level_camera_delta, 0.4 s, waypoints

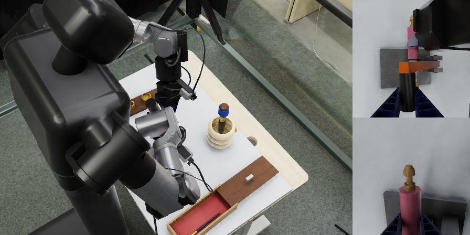R -8 1303 743, 23 96 16, -72 27 -64, 21. L -20 1210 826, 7 85 -52, -71 -32 -63, 18. Camera 1369, 0 83 56, 100 0 0

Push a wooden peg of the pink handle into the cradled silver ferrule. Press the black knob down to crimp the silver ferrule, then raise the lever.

R533495463500500500479 L463469468500500500482
